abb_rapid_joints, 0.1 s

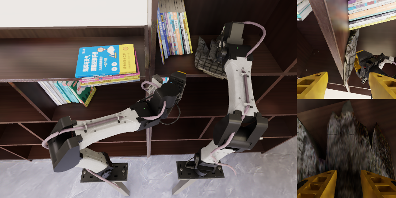R joints -10 88 98 -51 6 7, 414 -308 34, 72 -22 -65, -32 -95 -3, 30. L joints -63 78 59 8 -32 -98, 276 -118 24, 86 -49 -15, 15 -5 99, 52. Camera -166 19 549, 56 -1 -83, -3 -100 0
T_ROB_R: MoveAbsJ [-9.9,87.8,97.5,-50.9,5.7,7.1], vmax, fine, tool0;
T_ROB_R: g_MoveTo 30.5;
T_ROB_L: MoveAbsJ [-62.9,77.9,58.9,8.3,-32.1,-97.6], vmax, fine, tool0;
T_ROB_L: g_MoveTo 51.7;

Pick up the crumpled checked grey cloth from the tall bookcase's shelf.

T_ROB_R: MoveAbsJ [-9.9,88.6,102.3,-55.9,8.8,7.3], vmax, fine, tool0;
T_ROB_R: g_MoveTo 29.5;
T_ROB_L: g_MoveTo 50.7;
